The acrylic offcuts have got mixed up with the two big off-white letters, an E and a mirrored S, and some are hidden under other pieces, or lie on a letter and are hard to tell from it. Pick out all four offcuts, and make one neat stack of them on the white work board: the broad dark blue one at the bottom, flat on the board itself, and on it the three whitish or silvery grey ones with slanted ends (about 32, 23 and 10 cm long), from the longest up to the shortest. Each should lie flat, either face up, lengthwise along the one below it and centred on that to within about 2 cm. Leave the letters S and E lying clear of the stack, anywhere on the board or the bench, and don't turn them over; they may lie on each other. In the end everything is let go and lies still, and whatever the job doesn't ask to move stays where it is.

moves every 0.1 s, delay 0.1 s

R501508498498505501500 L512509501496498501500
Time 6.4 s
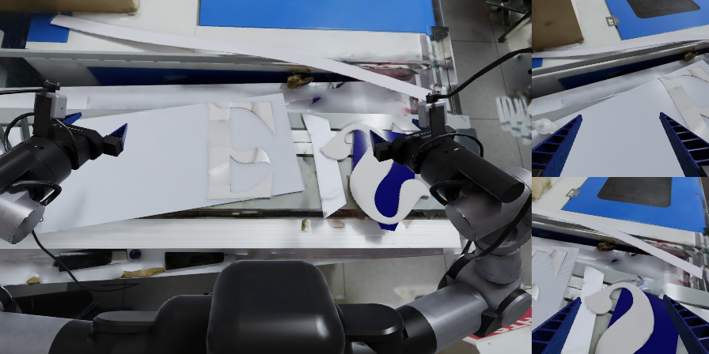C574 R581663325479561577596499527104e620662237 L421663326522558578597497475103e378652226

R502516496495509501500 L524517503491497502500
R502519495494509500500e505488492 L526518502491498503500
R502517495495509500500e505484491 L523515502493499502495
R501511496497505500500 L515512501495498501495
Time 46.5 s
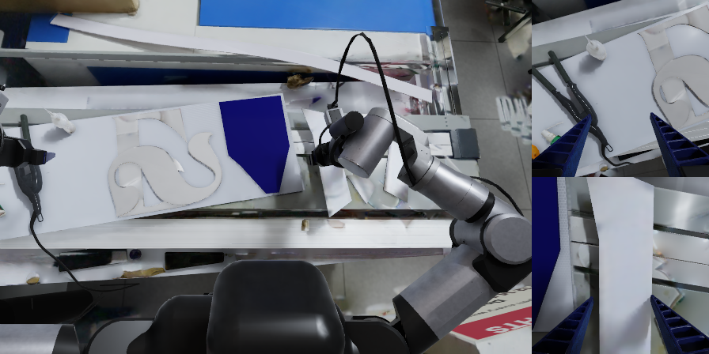C574 R554705320495596527598500518073e603633262 L383673310507593536598500483079e383625226

R465500511500500500490
R468500511
R467500511
R467500511500501500490
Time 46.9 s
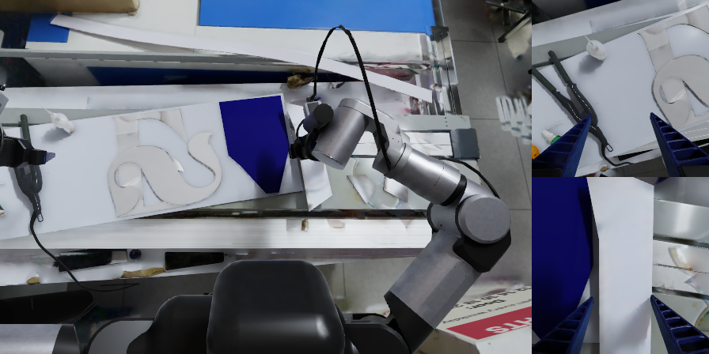C574 R540705324495596527598500518073e593634270 L383673310507593536598500483079e383625226

R467500512
R467500512
R467500511e469508516
R468501512e468509514
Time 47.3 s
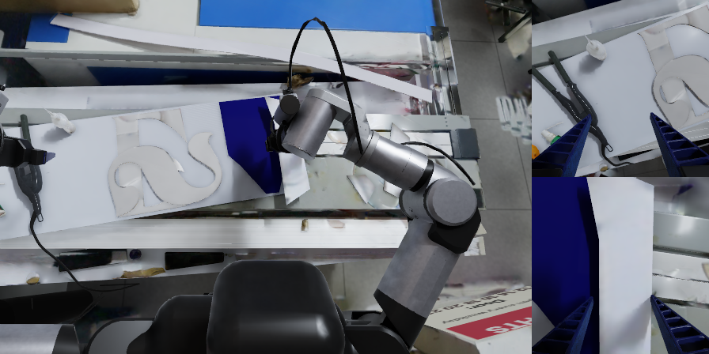C574 R526704328495596527599500517073e581635276 L383673310507593536598500483079e383625226

R468503511500501500490
R474502509
R480505507
R485507506
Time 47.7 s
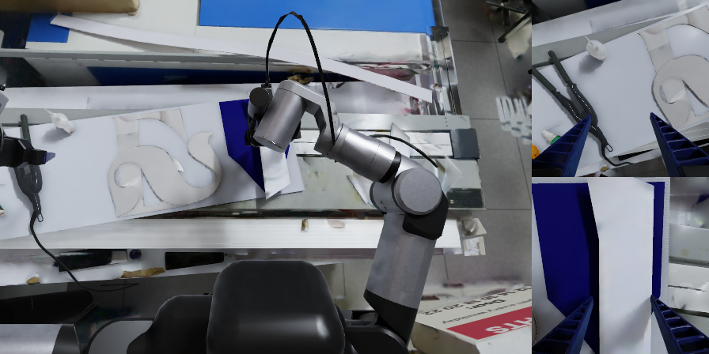C574 R514705331496596527599500516073e569637280 L383673310507593536598500483079e383625226

R486507505
R489505504
R493507503
R495507502
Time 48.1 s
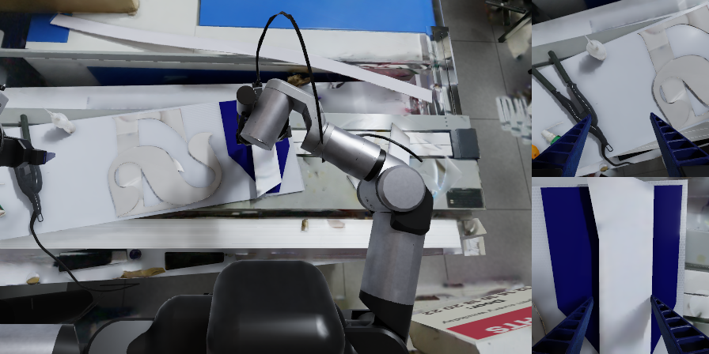C574 R509707333496596527599500516073e564639282 L383673310507593536598500483079e383625226

R495508501
R496507501
R497507501
R496507501
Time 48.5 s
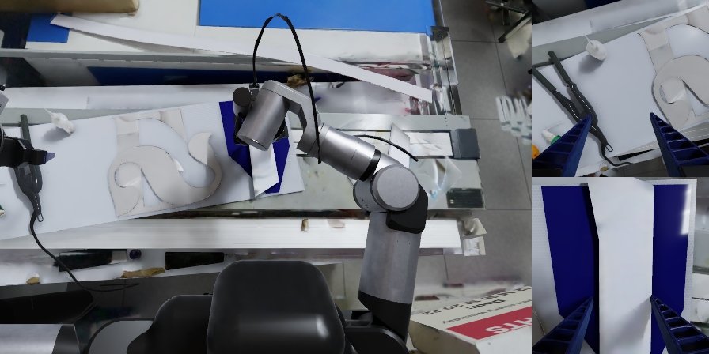C574 R507709334496596528599500516073e562640282 L383673310507593536598500483079e383625226

R496507501
R498505500
R500503500
hold
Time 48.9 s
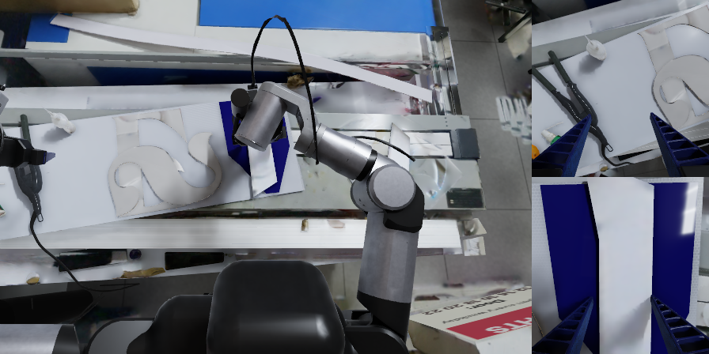C574 R506711334496596527599500516073e561641282 L383673310507593536598500483079e383625226

hold
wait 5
R499500500500501500518
R499500500500501500518
R500500500500500500513
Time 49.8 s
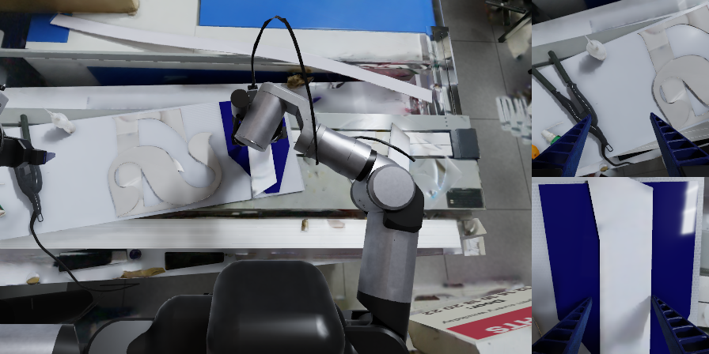C574 R506711334496596528599500515082e561641282 L383673310507593536598500483079e383625226

hold
hold
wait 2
R509485498
R518470497500502500500
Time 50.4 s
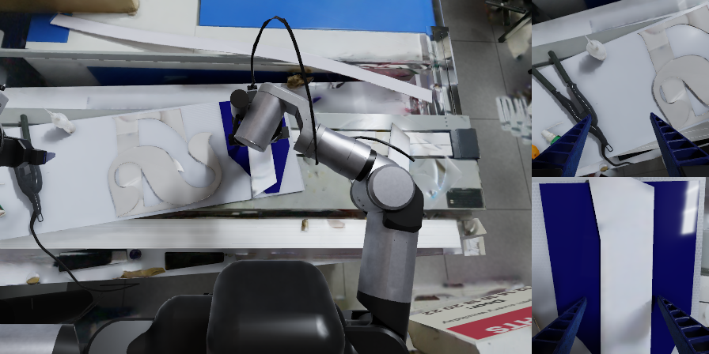C574 R507711334496596527599500515089e562640282 L383673310507593536598500483079e383625226

R526476496500503501500
R530491493499503501500
R532500491498503500500
R530500492499502500500
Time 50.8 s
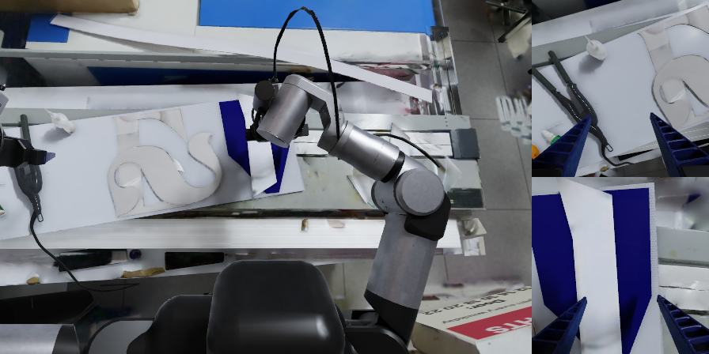C574 R519703333497596527599500510089e572637280 L383673310507593536598500483079e383625226

R532500492499503500500
R533500492499503500500
R533500491499503500500
R533500491499503500500
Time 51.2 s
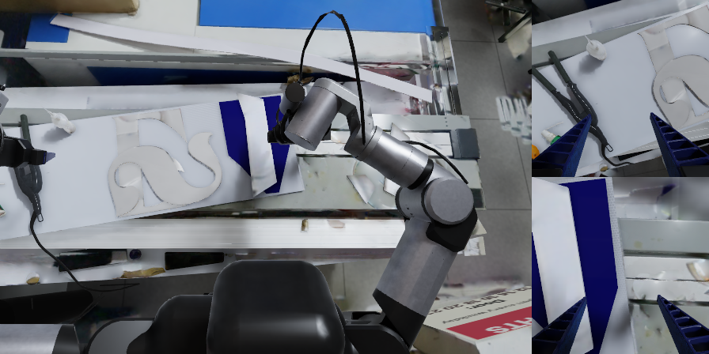C574 R533703331498596527600500506089e583636276 L383673310507593536598500483079e383625226

R532500492499503500500
R532500492499503501500
R533500492499503501500e522505486
R532500493499503500500e520505486
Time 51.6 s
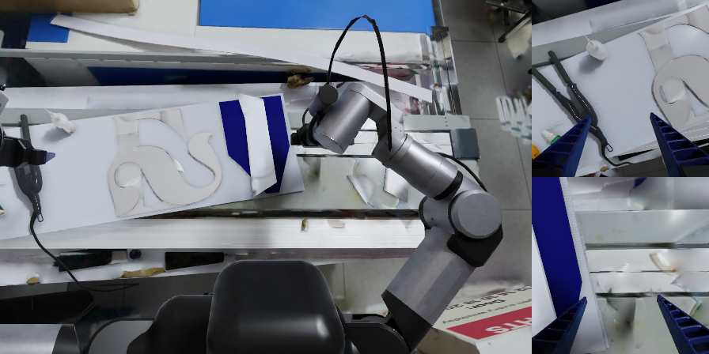C574 R548703328500597526600500501089e594636270 L383673310507593536598500483079e383625226

R533500493498503500500
R534499493499503500500
R534500493499504500500
R532500492499503501500
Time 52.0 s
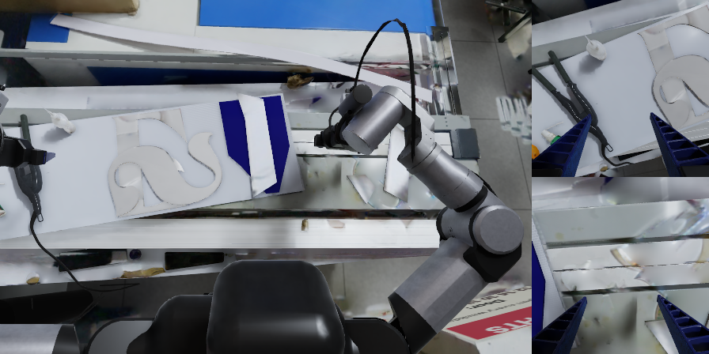C574 R562703326501597524600500495089e602636264 L383673310507593536598500483079e383625226

R532500493499503501500
R533499493499504500500
R532499494499504500500
R534499494500504501500
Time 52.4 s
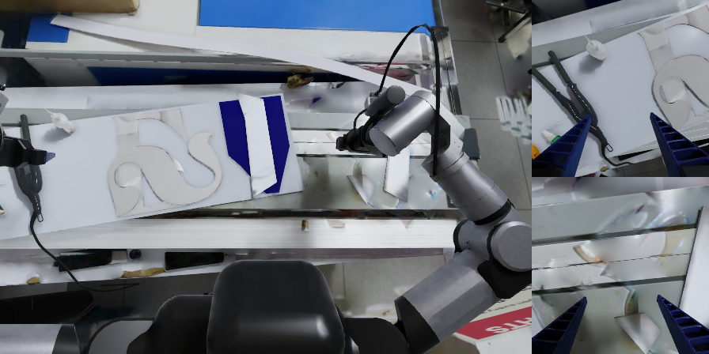C574 R576702324502597523600500491089e608635257 L383673310507593536598500483079e383625226

R534500494500504501500
R535500494499504500500
R534501494499504500500
R532501494499504501500
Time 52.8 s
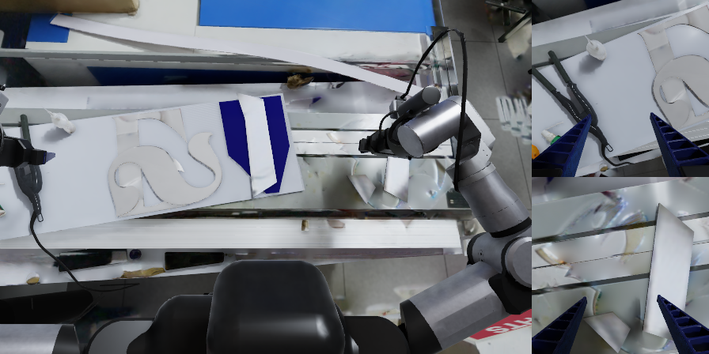C574 R591702322503597522599500486089e613634251 L383673310507593536598500483079e383625226

R527504495499503501500
R522506497500503500500
R517506496
R513504497499502500500
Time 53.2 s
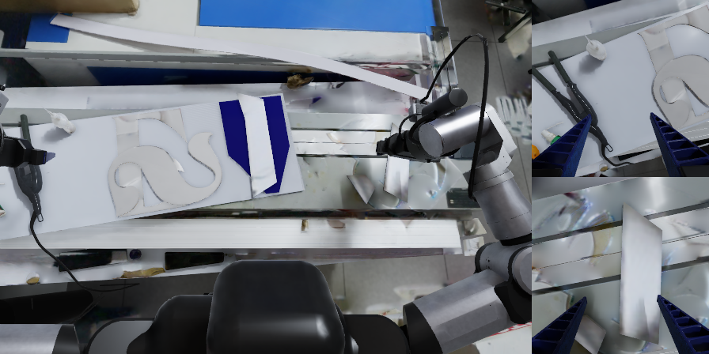C574 R601704320504598522598500483089e615634247 L383673310507593536598500483079e383625226

R510506498e502506499
R507508498
R504507499
R503505500
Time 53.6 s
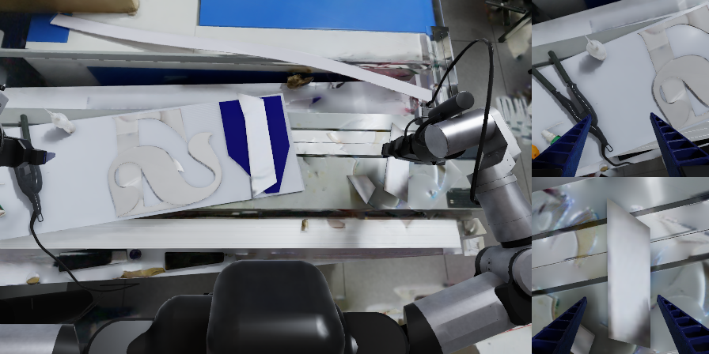C574 R605706319504598520598500481089e616636246 L383673310507593536598500483079e383625226

R504505500
R505505499
R505505499
R504504500
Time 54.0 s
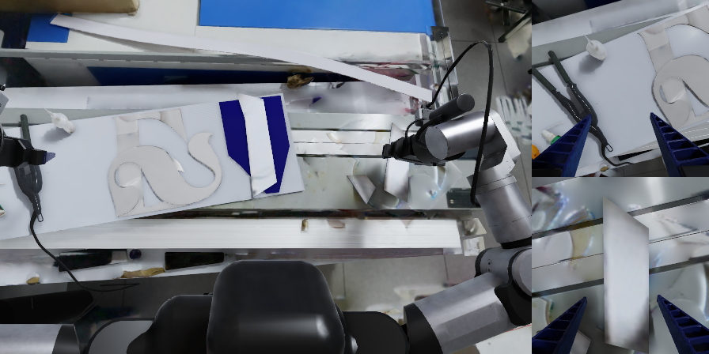C574 R607708319504598521598500481089e616636246 L383673310507593536598500483079e383625226

R502502500
hold
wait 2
R501503499
R502505499
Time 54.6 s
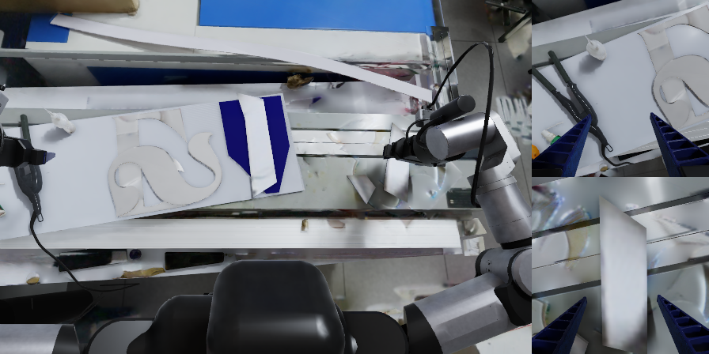C574 R607709319504598521598500481089e616637245 L383673310507593536598500483079e383625226

R502505498500501500500
R501505498
R500506498
R500506498
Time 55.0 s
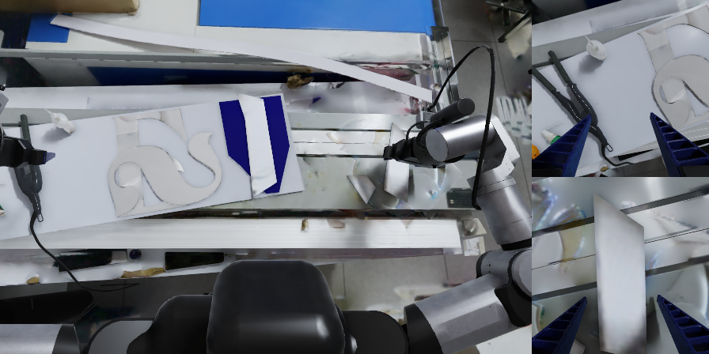C574 R608711319504598521598500480089e617637245 L383673310507593536598500483079e383625226

R500505498
R499506499
R499505499
R499505499
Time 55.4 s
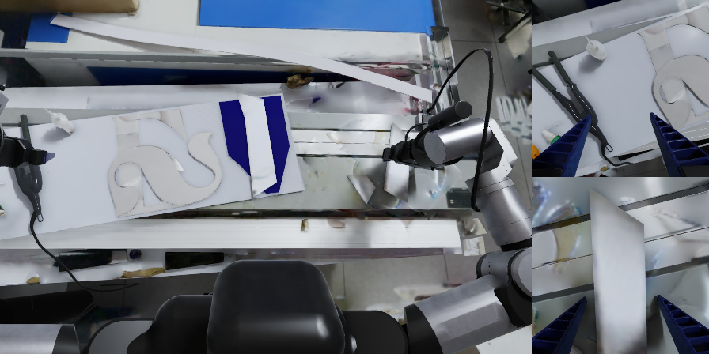C574 R609713318504598521598500480089e617637244 L383673310507593536598500483079e383625226

R498506500
R498506500
R500500500
R500500500500500500500
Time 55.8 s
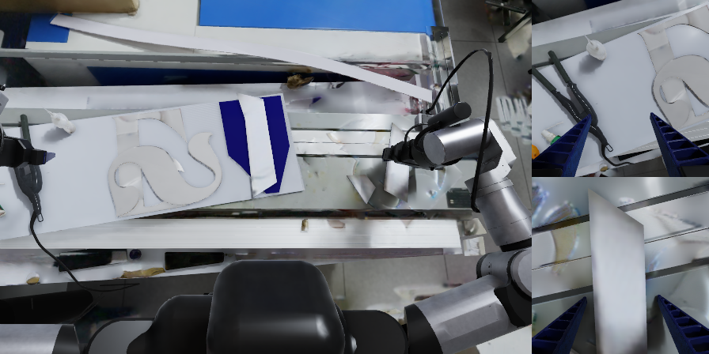C574 R609714319505598521598500480089e617638244 L383673310507593536598500483079e383625226

hold
hold
R499501499500500500460
R499501499500500500460
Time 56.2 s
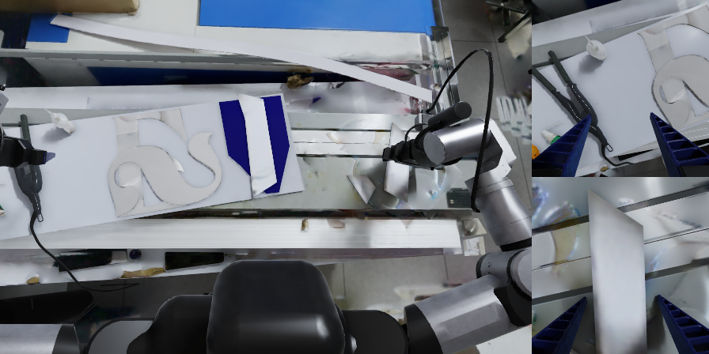C574 R609714319505598522598500479082e617638244 L383673310507593536598500483079e383625226

R498501499500500500468
R499501499500500500480
R500501500500500500480
R500501500499500500480
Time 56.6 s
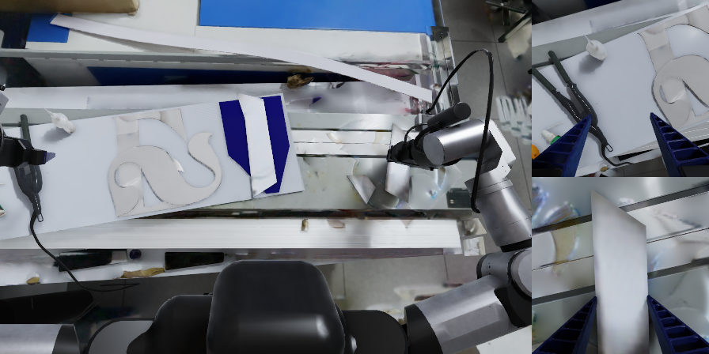C574 R609714319505597522598500479064e617637244 L383673310507593536598500483079e383625226

R500495500
R500490500
R500478501
R500469502
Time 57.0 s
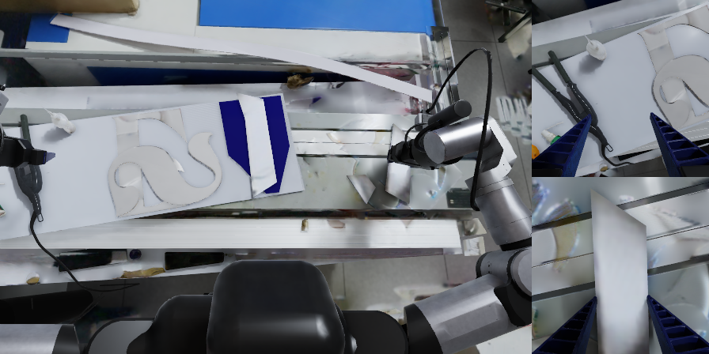C574 R609712318505598520598499480064e617637245 L383673310507593536598500483079e383625226

R501478504
R502492503
R502497501
R501497501
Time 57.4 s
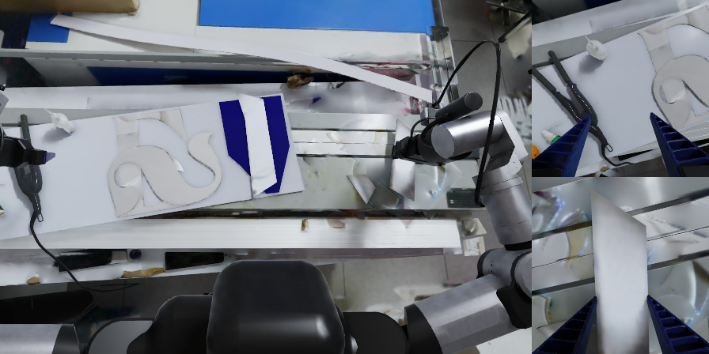C574 R609705319505598521598499480064e616635245 L383673310507593536598500483079e383625226

R501498501
R501498501
R501498501
R501498501
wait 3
R485500503500498500490
R470500506500497500490
R461501507500495500490
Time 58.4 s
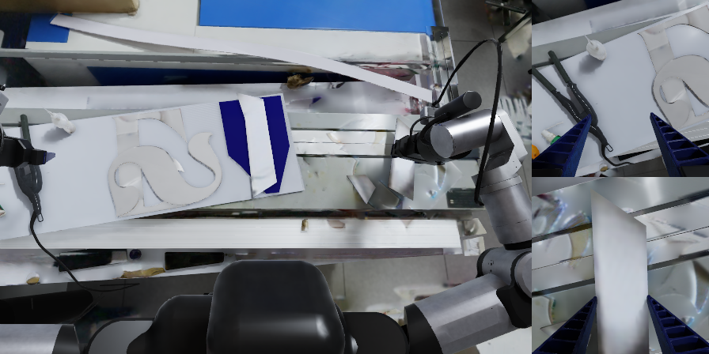C574 R606705319505598521598500480064e616635246 L383673310507593536598500483079e383625226

R475500504500496500490
R475500504500497500490
R468500506500497500490
R461501507500495500490
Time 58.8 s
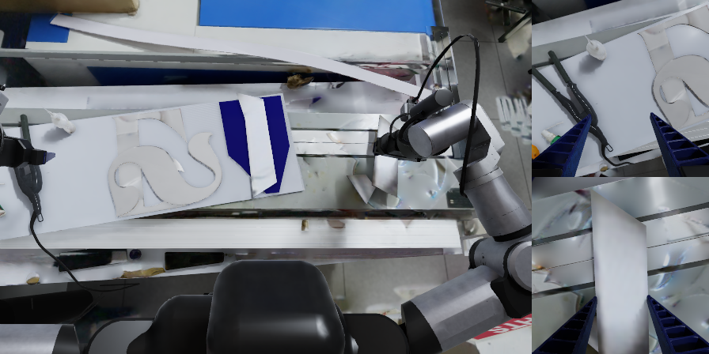C574 R596705321504598521598500482064e614636249 L383673310507593536598500483079e383625226

R476500504500497500490
R476501504500496500490
R469501505500496500490
R461501506500495500490
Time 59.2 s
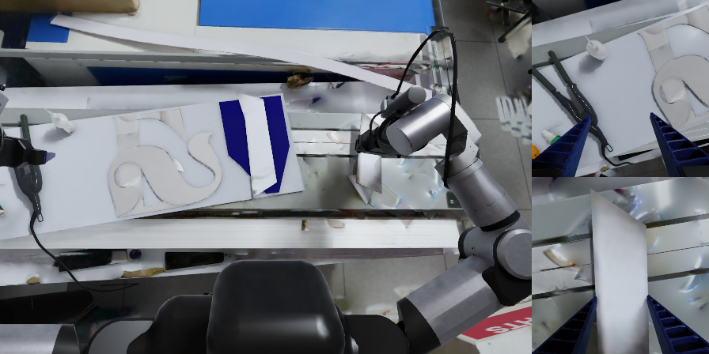C574 R582705323502598522599500487064e610637255 L383673310507593536598500483079e383625226

R476501503500497499490
R476501503500497500490
R470501505499497500490
R462501507500496500490
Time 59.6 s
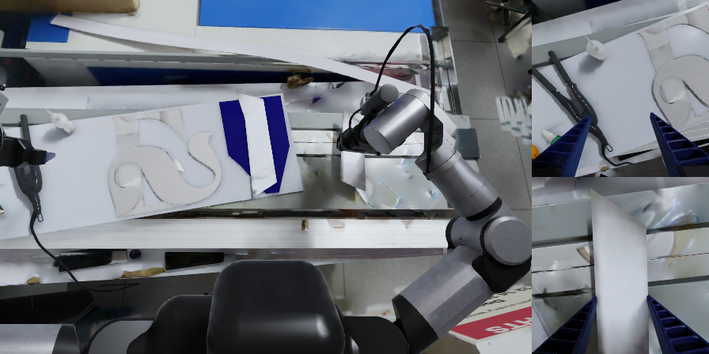C574 R570705325501598521600500492064e605638261 L383673310507593536598500483079e383625226

R478501505
R478501504500497499490
R470501505499497499490
R462500506499496500490
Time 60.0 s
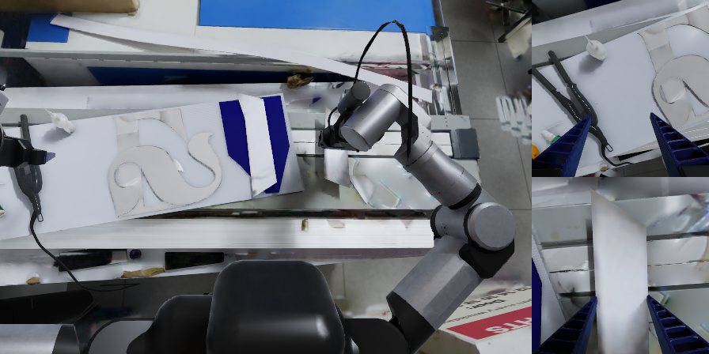C574 R558705327501598522600500496064e599639267 L383673310507593536598500483079e383625226

R479500505
R478501505500498500490
R471501506500497500490
R463501506500496500490
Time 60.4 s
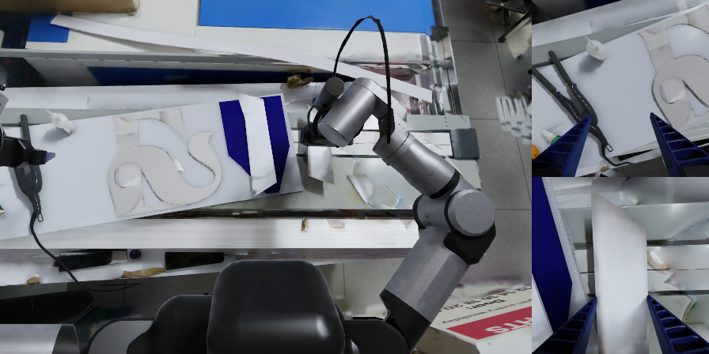C574 R547704328500598521600500500064e591640272 L383673310507593536598500483079e383625226

R479500504
R478501504500498500490
R471501506500497500490
R463501506500496500490
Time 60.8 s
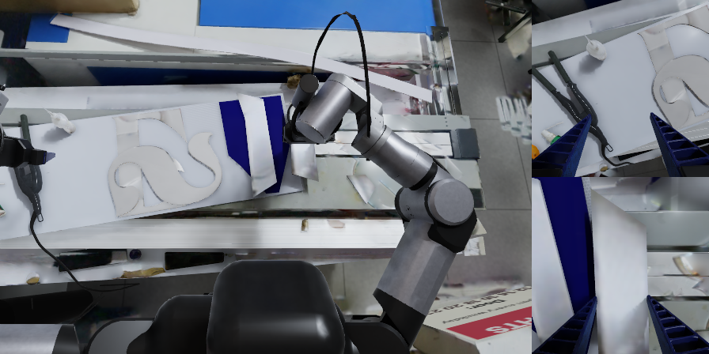C574 R535704330499598521600501503064e583640277 L383673310507593536598500483079e383625226

R478500505
R478501505500498499490
R471502506500497499490
R465502505500496500490
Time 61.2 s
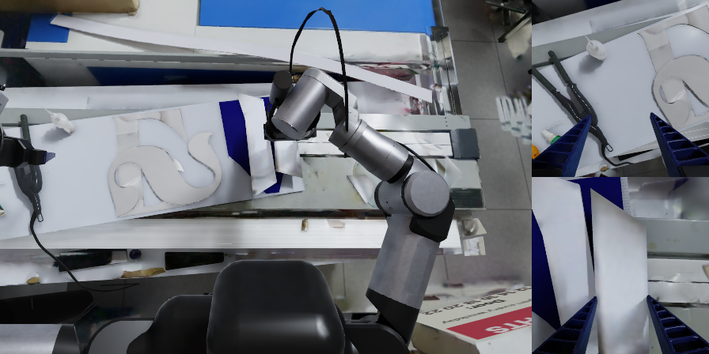C574 R523704332498598521600500507064e573640280 L383673310507593536598500483079e383625226

R482501505
R485504504
R483506504500499500490e482497502
R480506503e481497502
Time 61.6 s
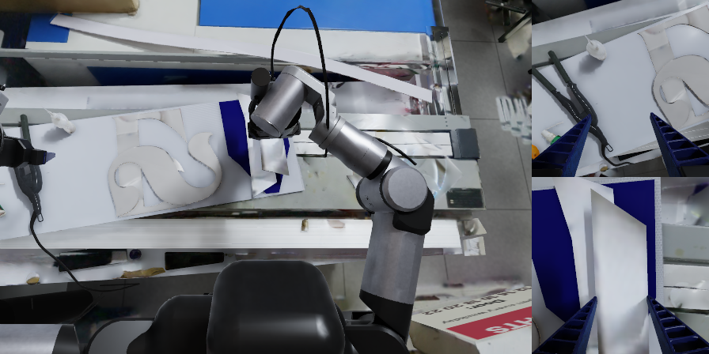C574 R514705333497598521600501510064e564640282 L383673310507593536598500483079e383625226

R486504504501499499490
R492503502
R495505502
R495507502
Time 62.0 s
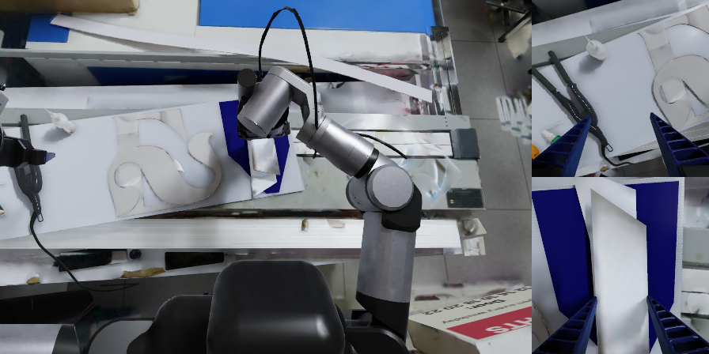C574 R509707334497598521599500511064e559640282 L383673310507593536598500483079e383625226

R493507501
R495506501
R496506501500499500490
R495507501
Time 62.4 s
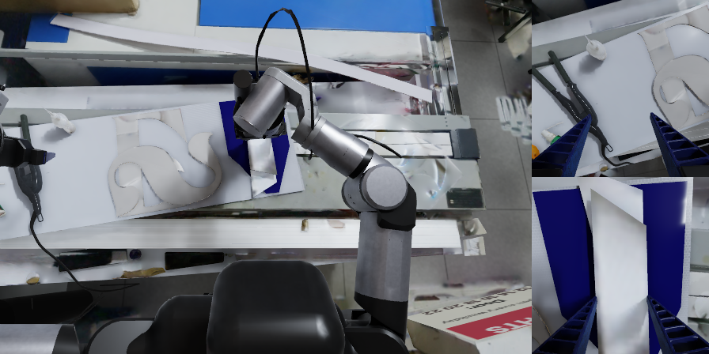C574 R508708335497598521599500511064e557641282 L383673310507593536598500483079e383625226

R495507501
R497505500
R499503500
R499502500
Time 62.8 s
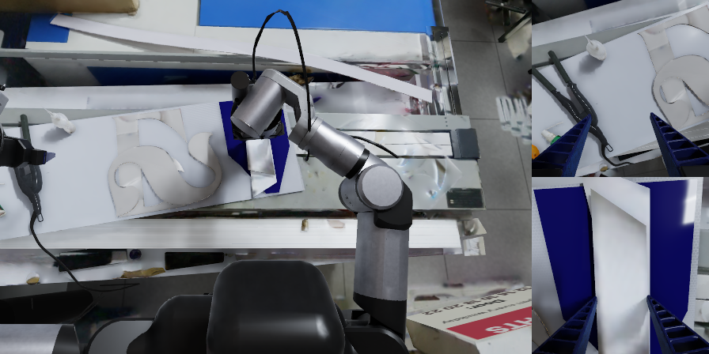C574 R506710335497598521599500512064e556642282 L383673310507593536598500483079e383625226

R499502500
R499502500
R499502500
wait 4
R500500500500500500518
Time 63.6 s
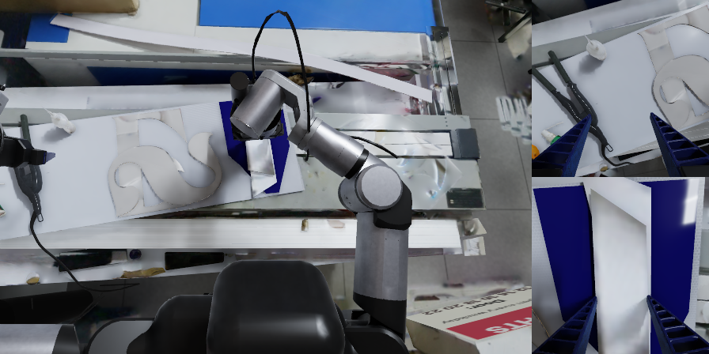C574 R506710335497598521599500512064e555642282 L383673310507593536598500483079e383625226

R500500500500500500518
R500500500500500500513
hold
hold
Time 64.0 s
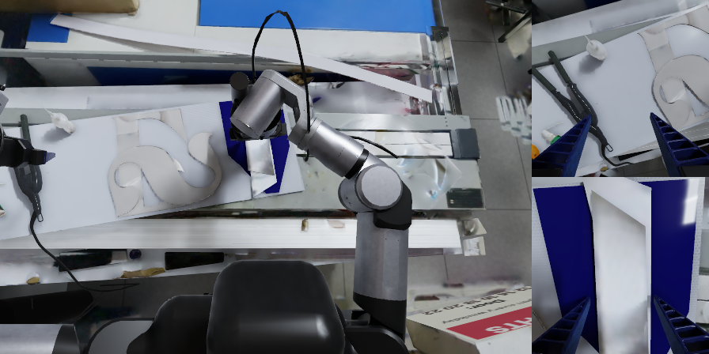C574 R506710335497598521599500512080e556641282 L383673310507593536598500483079e383625226

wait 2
R509486496500498500500
R519472491500497500500
R527478488500495500500
R529492485500494500500
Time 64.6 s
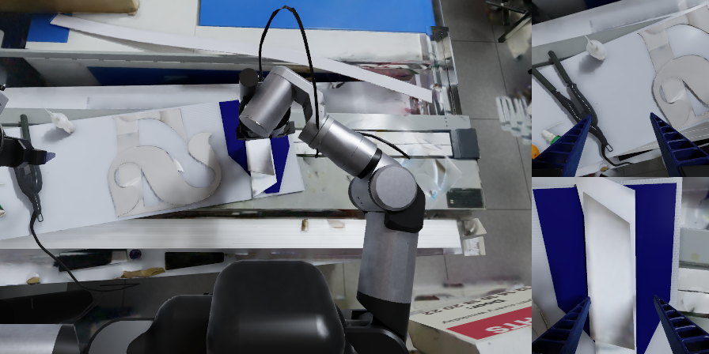C574 R510705334497598521599500513080e560639282 L383673310507593536598500483079e383625226

R531500483499494500500
R530499483499493500500
R530499483500494500500
R531499483500494500500
